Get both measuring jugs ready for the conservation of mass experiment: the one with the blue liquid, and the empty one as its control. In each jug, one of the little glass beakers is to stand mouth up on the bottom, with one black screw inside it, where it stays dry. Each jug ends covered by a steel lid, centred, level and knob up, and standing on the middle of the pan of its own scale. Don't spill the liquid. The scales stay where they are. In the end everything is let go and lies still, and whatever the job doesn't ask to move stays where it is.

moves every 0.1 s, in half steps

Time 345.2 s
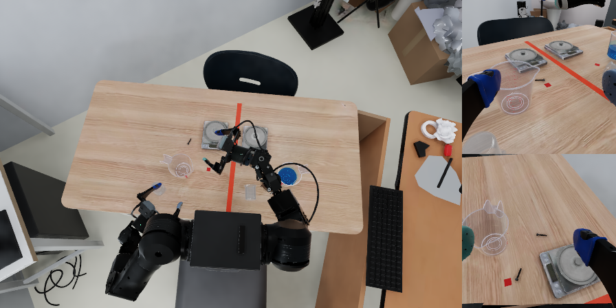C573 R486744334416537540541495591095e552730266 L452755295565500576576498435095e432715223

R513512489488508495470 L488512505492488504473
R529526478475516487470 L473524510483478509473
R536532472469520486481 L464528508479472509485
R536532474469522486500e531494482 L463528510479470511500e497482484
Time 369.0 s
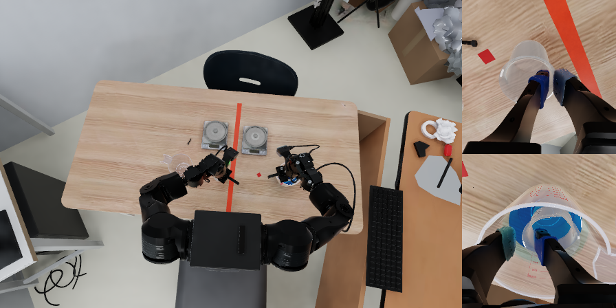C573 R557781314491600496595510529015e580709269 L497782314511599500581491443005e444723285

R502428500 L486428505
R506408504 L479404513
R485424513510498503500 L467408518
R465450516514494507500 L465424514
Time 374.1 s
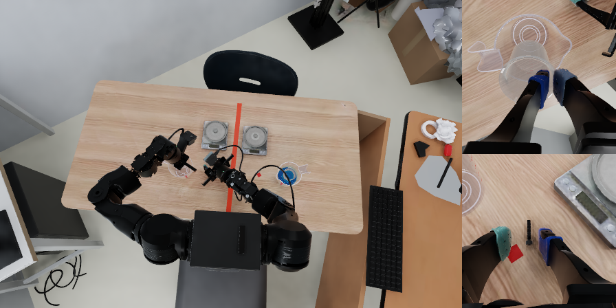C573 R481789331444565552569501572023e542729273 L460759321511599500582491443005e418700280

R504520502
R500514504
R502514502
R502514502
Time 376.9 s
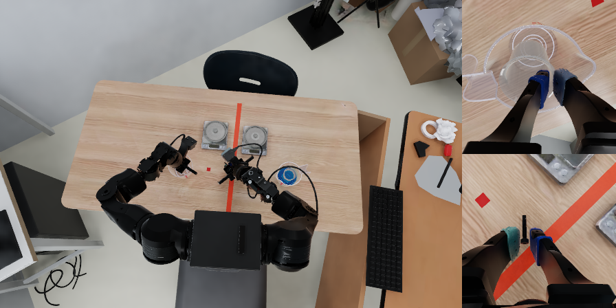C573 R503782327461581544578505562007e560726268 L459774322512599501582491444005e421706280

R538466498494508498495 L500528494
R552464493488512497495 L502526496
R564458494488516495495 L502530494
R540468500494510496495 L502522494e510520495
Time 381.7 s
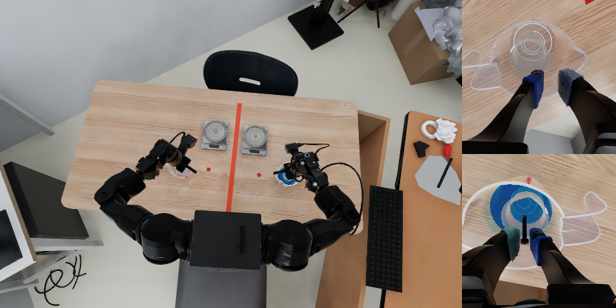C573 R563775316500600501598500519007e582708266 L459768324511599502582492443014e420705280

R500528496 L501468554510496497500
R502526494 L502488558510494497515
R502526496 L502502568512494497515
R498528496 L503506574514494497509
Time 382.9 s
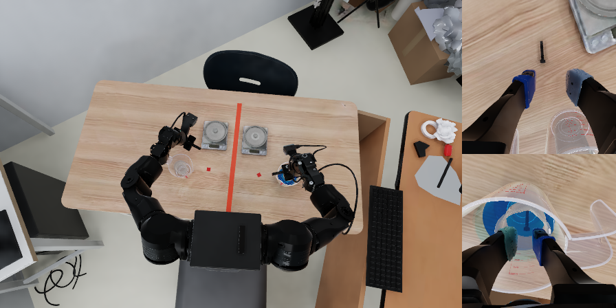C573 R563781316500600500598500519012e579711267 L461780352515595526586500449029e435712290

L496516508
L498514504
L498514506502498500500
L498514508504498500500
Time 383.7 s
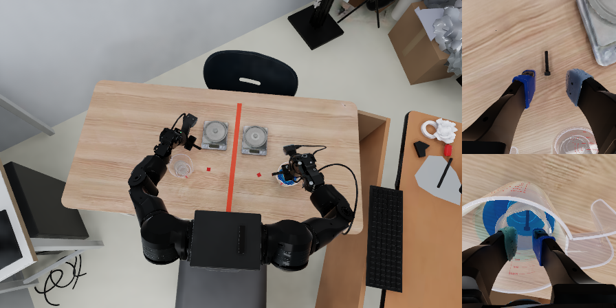C573 R563781316500600500598500520012e579711267 L461786354516594529587500450029e439714291

L498502502
hold
hold
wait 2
R500480500 L498516498502498500493
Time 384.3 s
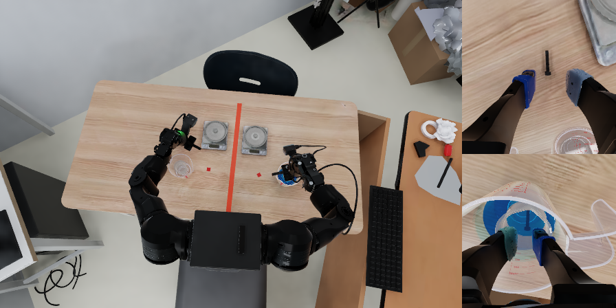C573 R563781316499600499598501520012e580710267 L461786355516594530587501451028e440714291

R500458500 L496532496502498500493
R500436504 L496534492
R501424510 L494528492
R497434512 L494518498
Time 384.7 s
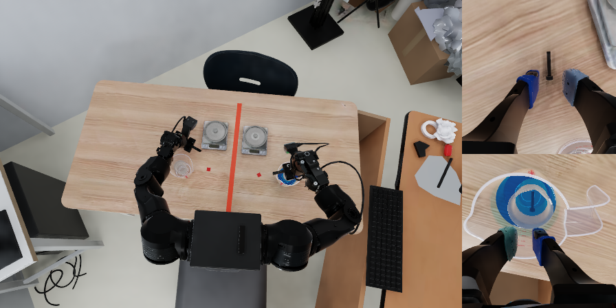C573 R562770315500600498598501521011e582707266 L461791354516594531587501451022e443716292

R482460535516504501529 L496518498
R465480558526506502529 L498518500
R465486556524504503517 L498514500
R461496556524504505500 L496506500498500502478
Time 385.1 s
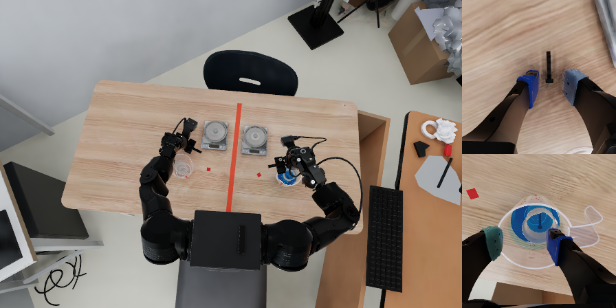C573 R557767323499599511598499517039e581708268 L460795354516594530587501451016e446717293

R464506562528506502500 L496502498498500502478
R462512558524506505500 L498502498500500500491
R463514556524508505500 L500500500500500500495
R466518560526508502500 L498500500500500500495
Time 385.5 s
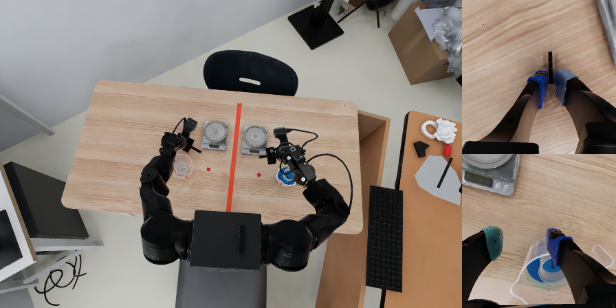C573 R549768335497595530599499513039e576712272 L460795354516594530587501451007e447717293

R465518552522506503500 L500500500500500500495
R465518552522508503500
R465518558524508503500
R465518552522506503500
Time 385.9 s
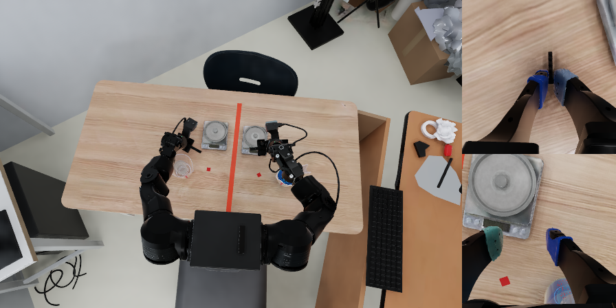C573 R541771347496588547600499510039e568717276 L460795354516594530587501451007e447717293

R469518548520508503500
R475518546520508503500
R476516540516506501500
R484514531512506501500
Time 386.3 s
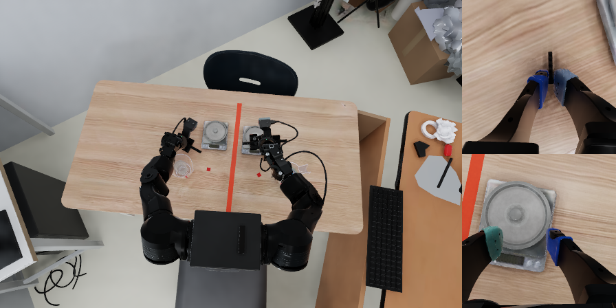C573 R535774355497581558600500506039e561720278 L460795354516594530587501451007e447717293

R489508523508504502500
R493504520508504500500
R493502520508504500500
R493502518508502502500
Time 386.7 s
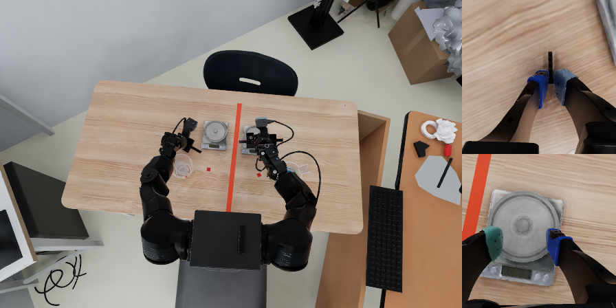C573 R533776358497579562600500504039e557721280 L460795354516594530587501451007e447717293

R495500518506502502500
R497500518506504500500
R493498518506502502500
R495498518506502502500
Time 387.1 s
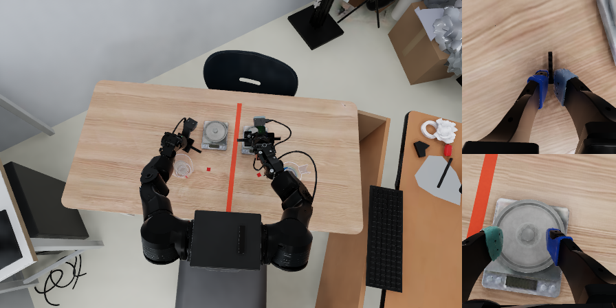C573 R531777360497576565600500504039e554722281 L460795354516594530587501451007e447717293

R501498514
R500496508
R502496506
R502496506
R502496506
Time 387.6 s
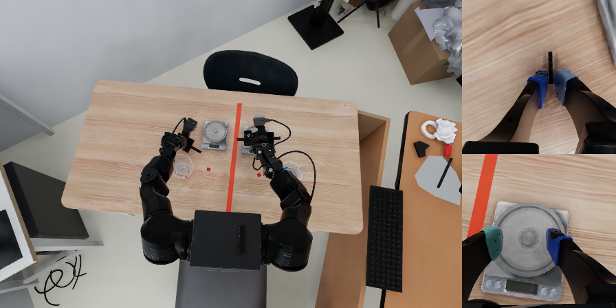C573 R531777361498576565600500503039e553722281 L460795354516594530587501451007e447717293

R502494506
R502496504
hold
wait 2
R500516504494500498493 L500482498
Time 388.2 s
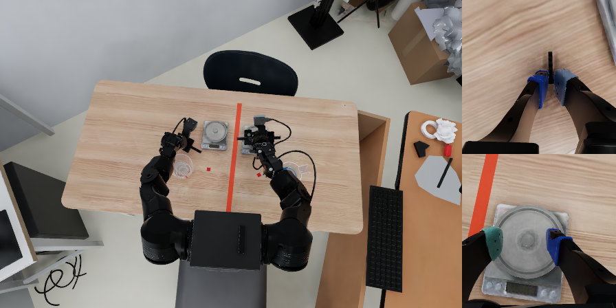C573 R531777362498576565600501503038e552721282 L460794354516594530587501451007e446716293

R500532506486500499493 L500464498
R500538504484500499500 L500442492496502502495
R502536502486502499500 L501430486492504504495
R504530500490502499500 L505438488494504502495
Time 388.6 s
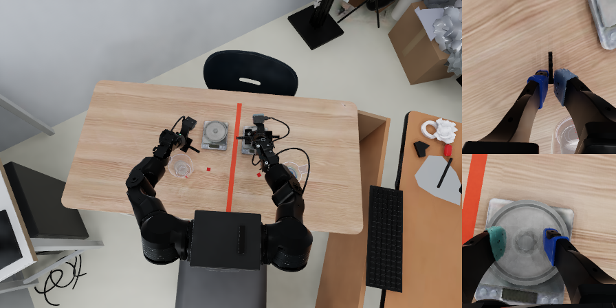C573 R531784363498581558600500503033e546719286 L459785351513596525586502450007e436713290

R502522498494502500500 L503438486494504502495
R504516494 L499432476490504505495
R502516492 L495426476490504507495
R500516492 L496438466490504507495
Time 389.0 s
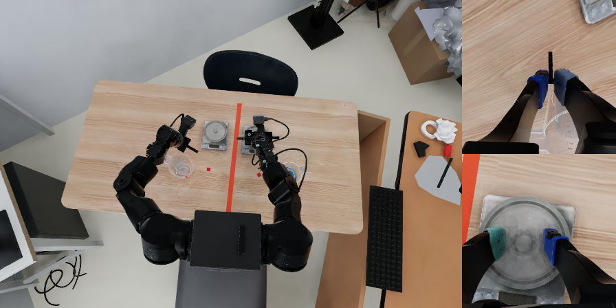C573 R531786363498582558600500502033e543719288 L458773345508598516585502447007e430709288

R499518490 L495448450488506507495
R499516490 L491456444486506507495
R498510492498500500467 L491472446488504505495
R498506496498500500467 L493484450492502504495
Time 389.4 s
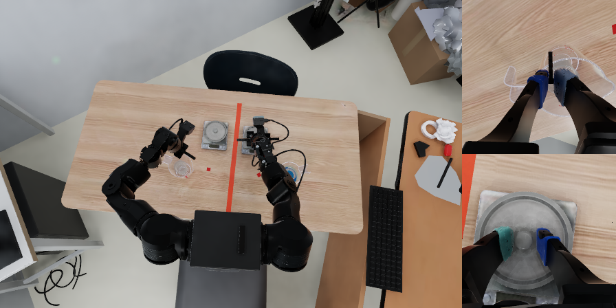C573 R532788362498582558600500502018e542719288 L456766334504600508583501445007e424705285

R498504496498500500481 L493492456492502504495
R498504494498500500485 L496494462494504502495
R500504494498500500485 L496494470496502502495
R498504496498500500485 L495498480
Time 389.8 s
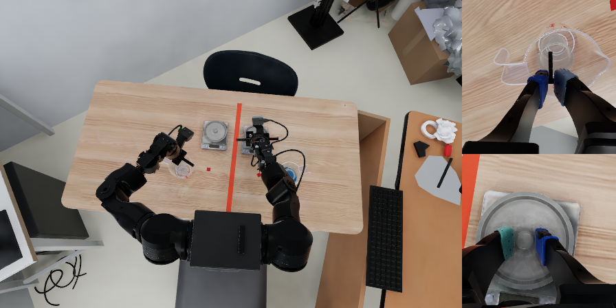C573 R531788362498582558600501503017e542719288 L455765328501600504583501444007e421704282

R500504496 L499500484496502502495
R504504498 L497500482
R502504498 L497500480
R504502498 L495500482496500502495
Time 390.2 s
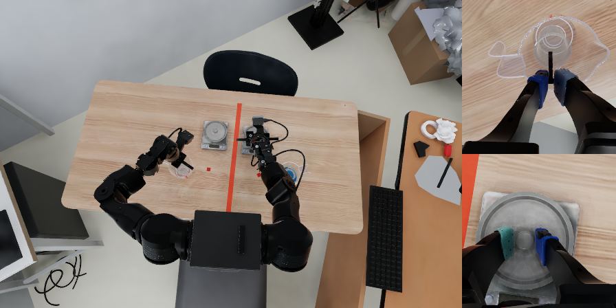C573 R531788362498582558600501502017e542719288 L454766325500600502582501443007e420704281

R502502496 L497500482
R498502496 L497500484
R498502498 L497500488e494488500
R498502498 L498500494e496490502
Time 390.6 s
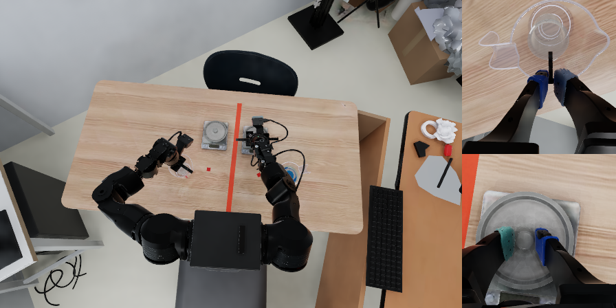C573 R531788362498582558600500502017e542719288 L453766322499600500582500443007e419703280

hold
L500496504
L500496502
L500496502
hold
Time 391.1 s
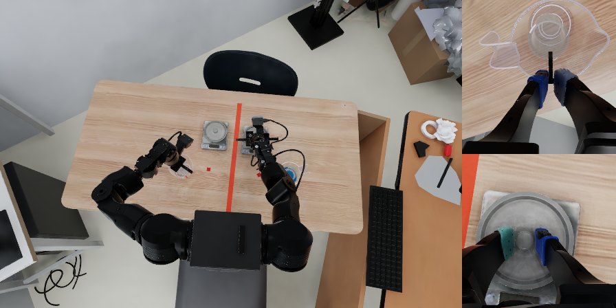C573 R531788362498582558600500502017e542719288 L453766322499600500582501443007e419703281

hold
hold
R502484498 L500516500488500507495
R502466496 L500534500479500513495
R513448485502508500490 L502546500477500515495
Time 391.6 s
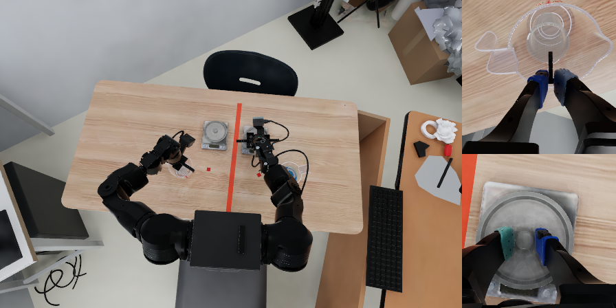C573 R532785359499584555600500501017e547720285 L454770322495600492582500443007e423704284

R521432479506514500490 L496548498477500515495
R515446483508510502490 L496534498483500511495
R517452479508510502490 L496526500492500506495
R530450468506518500490 L496522502
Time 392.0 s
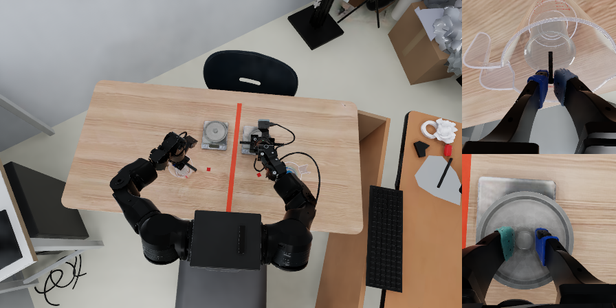C573 R536777352504583555600500492017e558722278 L454776322489598484582500443007e428708288

R534446462506520500490 L500526500
R534448462506520502490 L502526500
R534450460506520502490e525512448 L502528498
R538452460506520500490e500528436 L500526498
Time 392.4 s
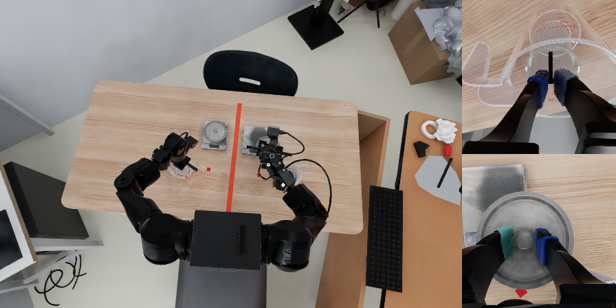C573 R543770342513583554598499479017e565723269 L454780323488598484582501443007e430709289

R534462460506520502490 L500518496496500502514
R530472466506520504490 L498510496496500502505
R524478472504516502490 L498504498
R521480481504514502490 L500504496e504510494
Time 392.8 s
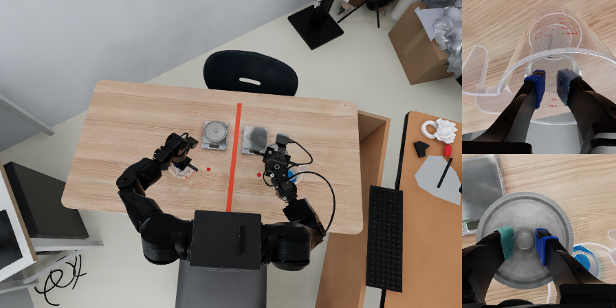C573 R549766334518583552595499468017e563727259 L454781324488598484583501444011e431710289

R517480487506510502490 L500504496e504512494
R512482495506508500490 L502504496
R514486497506506500490e479512483
R512490497506506500490e475514482
